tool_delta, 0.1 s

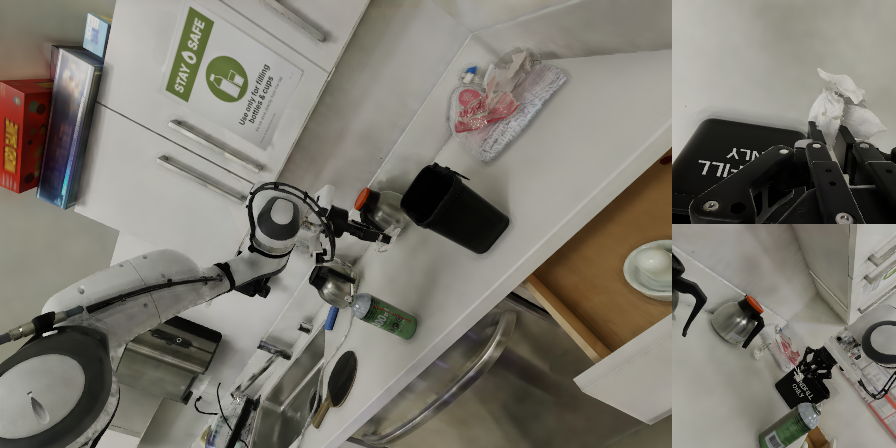R -252 295 642, 16 99 5, -31 0 95, 14. Camera 454, -39 23 89, 51 86 0

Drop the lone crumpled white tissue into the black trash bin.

R455474443501503504486
